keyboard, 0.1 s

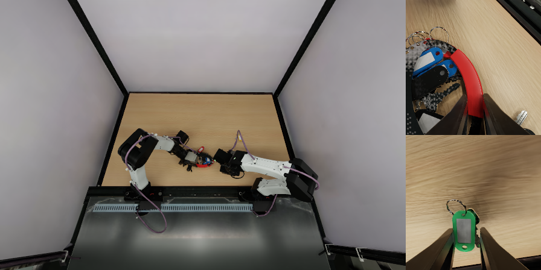R 144 905 294, -1 98 18, 97 5 -22, 27. L -36 936 338, 70 63 -34, -42 -2 -91, 17. Camera 950, 0 87 50, 100 0 0

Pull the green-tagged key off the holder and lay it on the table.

R> x27 L> x17
